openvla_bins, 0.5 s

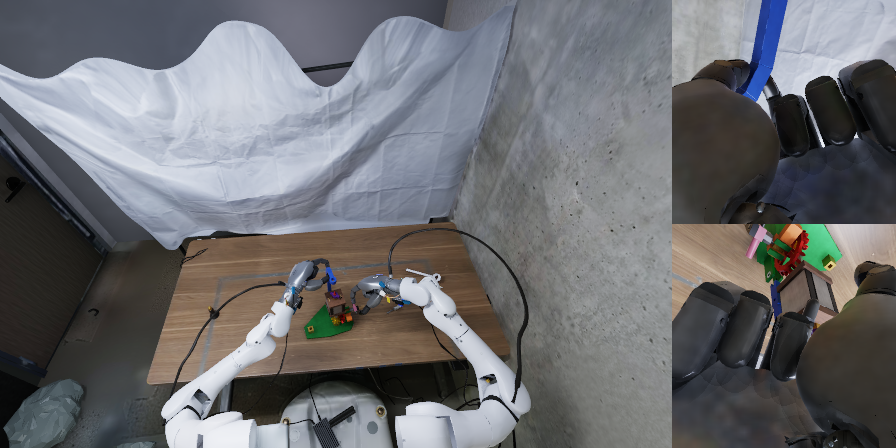R 83 305 1142, -20 83 52, 39 55 -73, 42, tips -73 -140 221, -72 -192 222, -31 -144 124, -10 -148 121, 4 -149 111. L -26 174 1176, 80 2 60, -30 -86 42, 12, tips -46 149 222, -45 170 222, -23 143 133, -4 147 129, 11 154 118. Camera 1311, -3 -66 -75

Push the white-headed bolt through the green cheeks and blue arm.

124 101 158 79 147 176 120 128 128 128 128 128 128 128 128 128 128 128 128 128 128 128 128 128 128 128 128 128 0 128 128 128 128 128 128 128 128 128 128 128 128 128 128 128
